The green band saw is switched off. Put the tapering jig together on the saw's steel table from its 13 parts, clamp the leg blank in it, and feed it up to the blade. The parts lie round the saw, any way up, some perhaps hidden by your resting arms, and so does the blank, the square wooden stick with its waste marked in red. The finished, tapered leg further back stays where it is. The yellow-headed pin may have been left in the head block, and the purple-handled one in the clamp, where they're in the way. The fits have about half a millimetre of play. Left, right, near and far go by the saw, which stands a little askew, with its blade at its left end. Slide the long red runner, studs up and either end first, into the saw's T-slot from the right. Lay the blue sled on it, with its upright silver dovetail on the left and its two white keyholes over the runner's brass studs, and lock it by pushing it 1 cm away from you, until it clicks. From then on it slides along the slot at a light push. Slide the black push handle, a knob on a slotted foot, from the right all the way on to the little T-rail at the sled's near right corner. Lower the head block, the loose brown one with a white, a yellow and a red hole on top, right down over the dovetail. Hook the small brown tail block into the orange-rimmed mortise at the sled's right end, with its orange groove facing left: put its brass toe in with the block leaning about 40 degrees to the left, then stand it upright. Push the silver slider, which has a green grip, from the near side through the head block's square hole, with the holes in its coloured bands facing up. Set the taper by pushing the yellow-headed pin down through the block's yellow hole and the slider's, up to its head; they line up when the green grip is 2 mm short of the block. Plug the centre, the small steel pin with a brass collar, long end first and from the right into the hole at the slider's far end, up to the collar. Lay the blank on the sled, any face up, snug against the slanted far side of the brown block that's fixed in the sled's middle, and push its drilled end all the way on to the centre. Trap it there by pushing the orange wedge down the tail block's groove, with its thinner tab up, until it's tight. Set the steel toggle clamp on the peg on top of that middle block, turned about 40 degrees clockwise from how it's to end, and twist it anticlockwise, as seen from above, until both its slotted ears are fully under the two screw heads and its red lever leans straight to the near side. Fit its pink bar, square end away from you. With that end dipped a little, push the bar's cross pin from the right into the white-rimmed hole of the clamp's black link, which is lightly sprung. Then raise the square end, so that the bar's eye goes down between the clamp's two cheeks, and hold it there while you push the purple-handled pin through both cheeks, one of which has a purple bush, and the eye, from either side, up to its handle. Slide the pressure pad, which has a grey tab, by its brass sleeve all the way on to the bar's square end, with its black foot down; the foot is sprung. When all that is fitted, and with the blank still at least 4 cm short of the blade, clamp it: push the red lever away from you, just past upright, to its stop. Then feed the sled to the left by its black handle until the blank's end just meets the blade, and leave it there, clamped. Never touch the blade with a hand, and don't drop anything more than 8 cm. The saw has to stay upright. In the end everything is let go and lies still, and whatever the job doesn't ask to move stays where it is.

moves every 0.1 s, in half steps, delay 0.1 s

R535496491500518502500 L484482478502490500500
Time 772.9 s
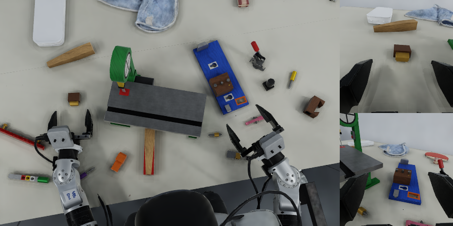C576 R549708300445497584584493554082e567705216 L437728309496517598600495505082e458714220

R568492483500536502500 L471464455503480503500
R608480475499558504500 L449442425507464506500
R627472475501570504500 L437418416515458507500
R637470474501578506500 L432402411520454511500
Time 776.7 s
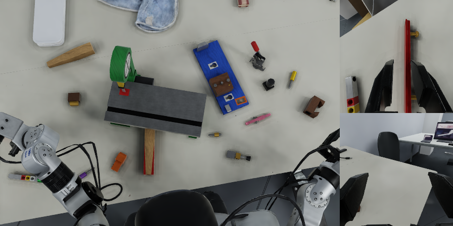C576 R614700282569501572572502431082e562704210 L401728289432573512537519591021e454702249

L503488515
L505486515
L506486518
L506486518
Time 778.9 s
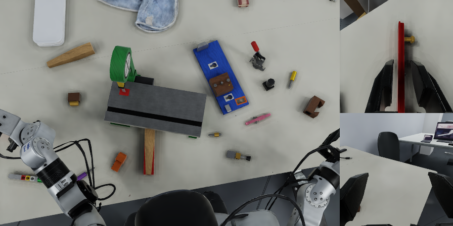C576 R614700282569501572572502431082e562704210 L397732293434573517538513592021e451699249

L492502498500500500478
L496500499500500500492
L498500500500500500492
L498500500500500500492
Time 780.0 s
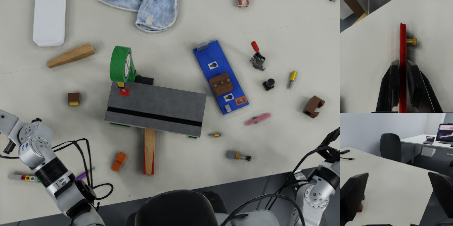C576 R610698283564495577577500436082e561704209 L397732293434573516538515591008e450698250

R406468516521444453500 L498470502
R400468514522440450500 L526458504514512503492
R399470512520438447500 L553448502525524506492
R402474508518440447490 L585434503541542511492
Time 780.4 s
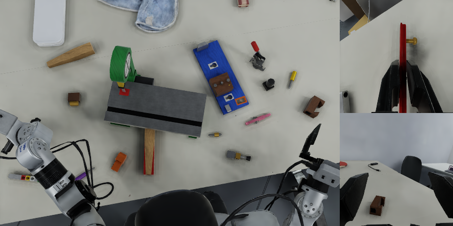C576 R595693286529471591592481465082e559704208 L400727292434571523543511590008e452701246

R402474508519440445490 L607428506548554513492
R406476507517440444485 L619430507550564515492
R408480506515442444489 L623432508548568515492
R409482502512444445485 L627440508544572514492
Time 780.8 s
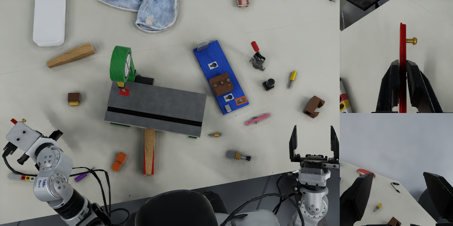C576 R579688288481460590587450497063e565704213 L417717291443555561570494571008e457711232

R411484502510446445489 L633444510541576511492e489510395
R413484503509448443485 L632448507535576510492e477494401
R415484503509448443489 L632450505531578509492
R416488501507450440484 L631456503526578504492
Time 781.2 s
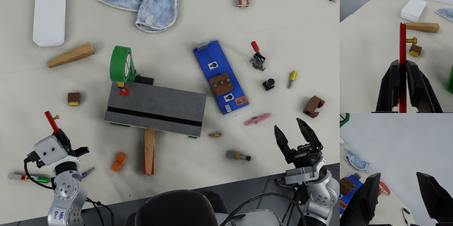C576 R563684289439471574560422518044e574701220 L440710292476538589595490530008e454712216

R418488502507452440489 L622460497520576504492
R418490502506454438493 L616464494513576505492
R415490503506454436500 L615468491509576504492
R417492506506458436500 L613472489504576501492
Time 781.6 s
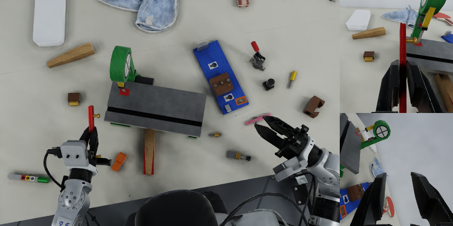C576 R548681290413500550516405527032e583693230 L462703292520529593598493481008e448707212

R417494506506460436500 L613474489500576500492e450464538
R419500504504464437500 L611478488493576496492e452460559
R419504506504466439500 L609482488487576495492
R431508505502474453500 L609482488481574492492
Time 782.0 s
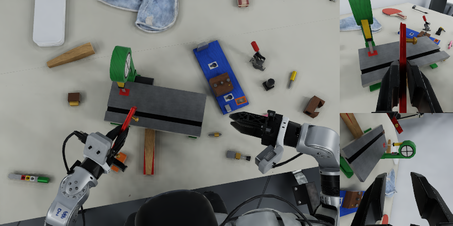C576 R532680290410535527469407520031e587683242 L483697292562529573577496436008e440701222

R445514506502482466500 L606490485477572495492
R472512506498492483500 L602492486473570494492
R488502508 L596492491471566493492
R498496508 L577494497473550494492
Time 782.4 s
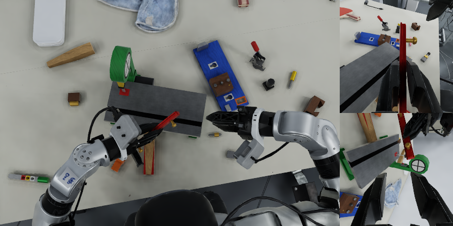C576 R525683290416550518452414517031e588675250 L503693290588534533540486409008e441695240

R500488508 L557498503476536497492
R500486508503504503500 L528500504486518497492
R500486508503504505500 L509498506493506496492
R501488506 L499494506
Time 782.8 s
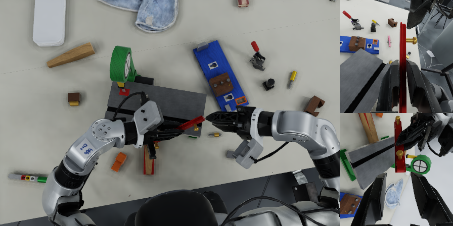C576 R525682291416550520453414517031e587675250 L511694289592537514524476406008e445691250

R499492504 L499488506
R500494502 L499486506503498495492
L499486506503498495492
L499486506
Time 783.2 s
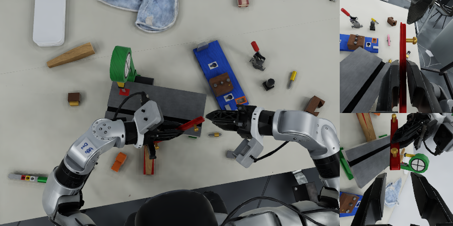C576 R525682291415549520453413516031e587675250 L511694289592536514524476406008e445691250

L499492504
L500496502
hold
hold
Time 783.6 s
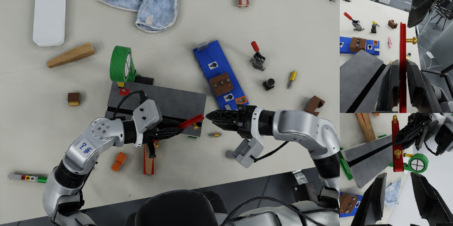C576 R525681291415549520454413516031e587675250 L511693290592535515524477406008e445691250

hold
R491504502505498497500
R483508504508496494500
R476516507508496494500
R476522505503498495500
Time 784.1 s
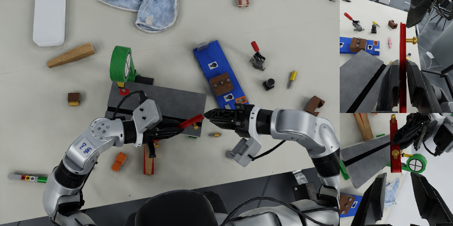C576 R522682292415548520453413513031e587675252 L511693290592535515525477406008e445691250

R480522506
R483520504
R485516505
R487514503
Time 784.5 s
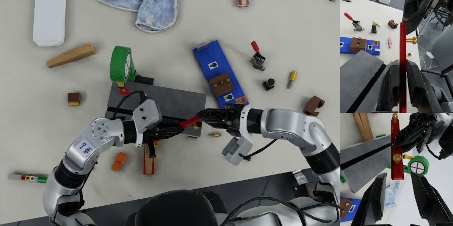C576 R519684293415549520453413513031e586676254 L511693290592535516525477406008e445691250

R487512503
R487512503
R487510503
R491508502501500496468
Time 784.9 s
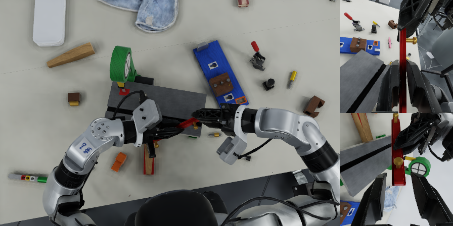C576 R517686293415549520453413513031e585677255 L511693290592535516525477406008e445691250

R496506501501500496468
R498504500503500497483
R498502500502500498483
R498502500502498498483
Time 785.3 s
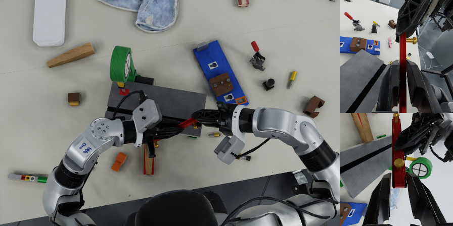C576 R516686293416550520452413514018e585678255 L510693290592535516525476406008e445692250

hold
hold
hold
hold
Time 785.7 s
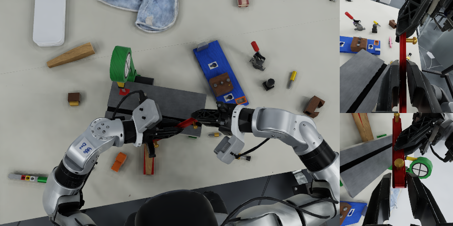C576 R516686294416550520452413513018e585678256 L510693290592535516525477406008e445691250

L500498498500500500514
L500498498500500500513
L500500500500500500510
R502498502
R502498502
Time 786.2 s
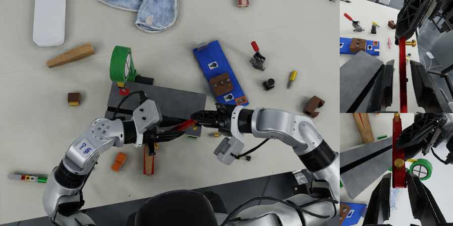C576 R516687293416550519451414512018e585678256 L511693290593534516524477406020e444691250

hold
L484496498
L472492496
L468490495
L481492494
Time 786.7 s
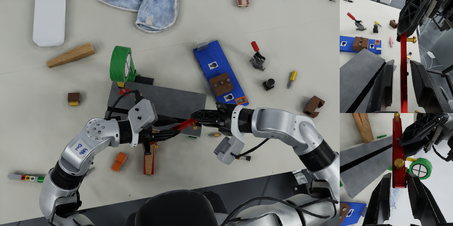C576 R516686293416550520452413512018e585678256 L507692290592535516525477406020e443690249

L485492495
L483494494
L480494496
L483494494
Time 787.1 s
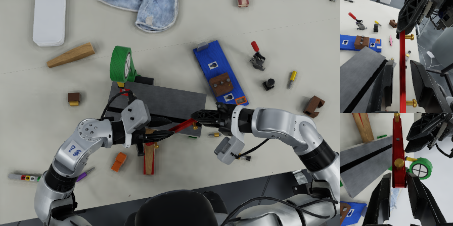C576 R516686293416550520452413513018e585678255 L504691289592535516525477406020e441689248

L485494495
L482494496
L486496497
L492498498
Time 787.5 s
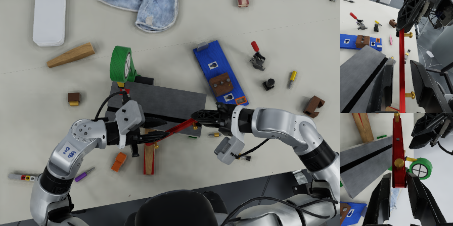C576 R516686293416550520452413513018e585678255 L502689288592535516525477406020e440688247

hold
hold
hold
R527508500485510503490 L468494487494490499500
R551518499470518506490 L440486476492484498500
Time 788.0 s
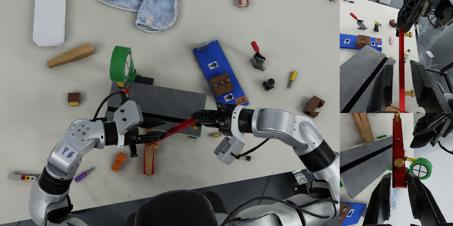C576 R517687293416550519452414516018e586677253 L500689288592535517526476407020e438688243

R576522499453528510490 L404488472488470499500
R584516501445532514490 L384494478488460499500
R588514500441536515490 L374502488486452499500
R588512501441536517490 L371504497488450497500
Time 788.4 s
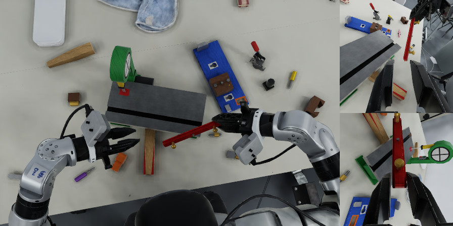C576 R533694293417553518463424554018e588676246 L480691284586538535548467419020e432686230

R584516499441536517490 L368506505488450497500
R582522498441536517490 L363510508488448499500
R579530497437538514490 L371510510489454502500
R579534497437538514490 L382508504491460502500
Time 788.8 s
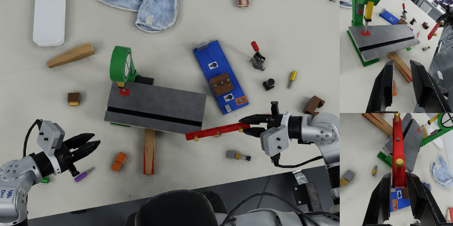C576 R548699293417553517485449585018e590675241 L457694284573541555568458440020e430683218

R571548494433538516490 L426504502496476501500
R563556492433538516490 L463502500498488502500
R541568491440534513490 L489500502
R523574491446530510490 L494502499
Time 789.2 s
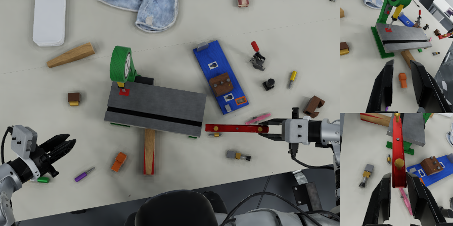C576 R559708293416552516509484598018e589676241 L448694284567541561574457448020e430682216

R502564490464518506490e496514509 L494502499
R492554490475512502490e496510507 L494504499
R494532492487504501490 L496502499
R497514497
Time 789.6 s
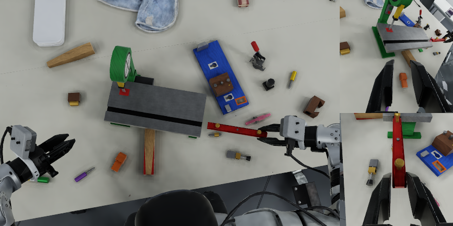C576 R559717292416551515519502598018e589678242 L448694284567542561574457448020e430681216

R499506496
R499506494
R499504496
R499504496
R499504496
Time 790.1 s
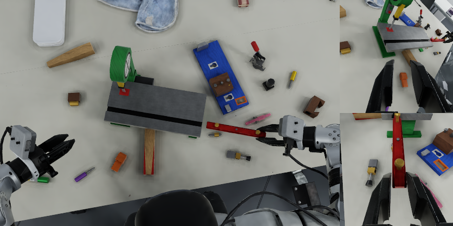C576 R559718292415551515519503598018e589679242 L448694284567542561574457449020e430681216

hold
hold
hold
hold
hold
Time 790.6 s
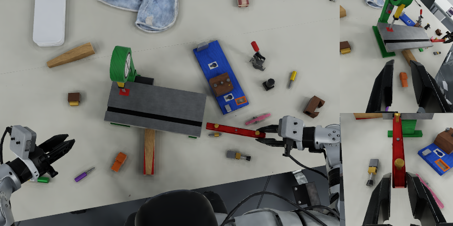C576 R559718291415551514518503598018e589679242 L448694284567543561574457449020e430681216

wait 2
R498500502
R493500503
R489498504500498498490
R488498506
R493498505
R497498505
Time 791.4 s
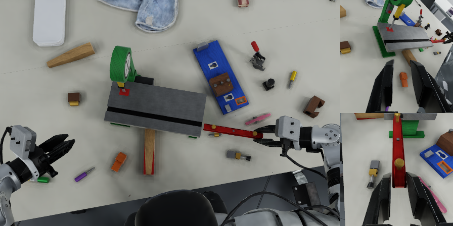C576 R557718291415552514518503598018e589679242 L448694284567543561574457449020e430681216

R499498504
R501496504
R501496504
R501496504
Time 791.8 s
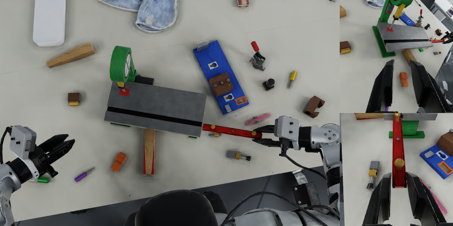C576 R557718292416552513517503598018e589679242 L448694284567543561574457449020e430681216

R499496504
hold
hold
hold
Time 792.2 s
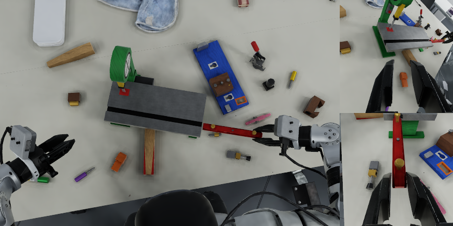C576 R557718292416552513517503598018e589678242 L448694284567543561574457449020e430681216

hold
hold
R500500502502502500490
hold
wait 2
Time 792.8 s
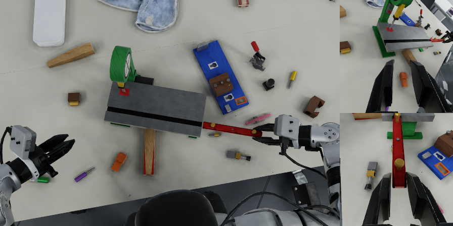C576 R557718292416552515518502598018e589678242 L448694284567543561574457449020e430681216

hold
R496500499
R492500500
R489500502
R489500504
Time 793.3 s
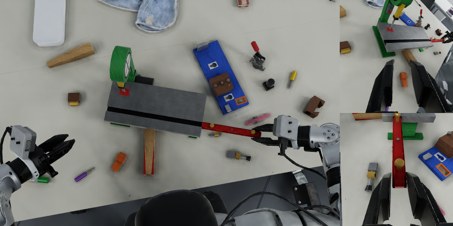C576 R556718292416552515519502598018e589678242 L448694284567543561574457449020e430681216

R487500503
R485500503
R489500502
R496498501
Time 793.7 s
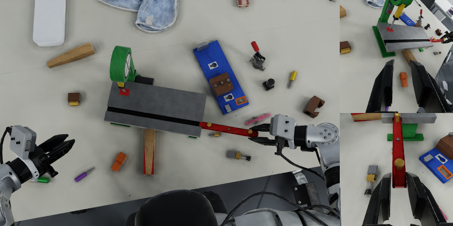C576 R554718293416552515519502598018e589678242 L448694284567543561574457449020e430681216

R498498502
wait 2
R483500504502498500505
R470500506
R472500504
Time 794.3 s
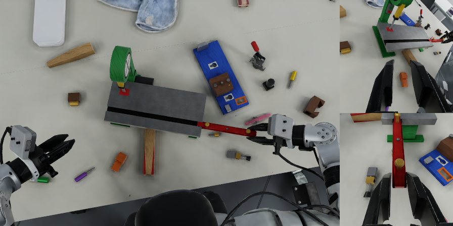C576 R552718293416551515518501598018e589678243 L448694284567543561574457449020e430681216

R475502502
R477502503
R477502503
R481502502
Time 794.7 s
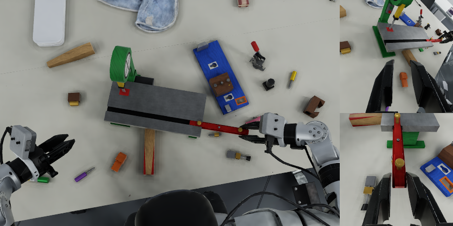C576 R548718294415551515518502598018e589678243 L448694284567543561574457449020e430681216

R483502502
R483502502
R483502502
R483502502
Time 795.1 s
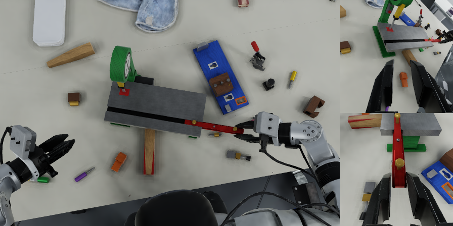C576 R545718294415551515518502598018e589678244 L448694284567543561574457449020e430681216

R487502501
R492502500
R496502499
hold
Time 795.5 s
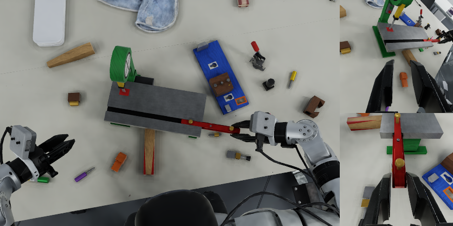C576 R543718294415551515518502598018e588678244 L448694284567543561574457449020e430681216

hold
hold
R483502502
R466502505
R455502506
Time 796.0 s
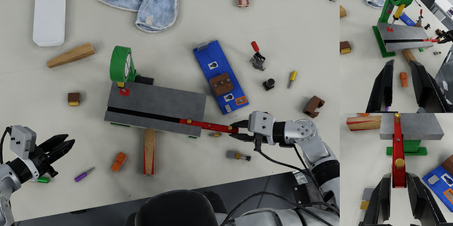C576 R541718295416552515518501598018e588679245 L448694284567543561574457449020e430681216

R454502506
R469502503
R471502502
R473502502
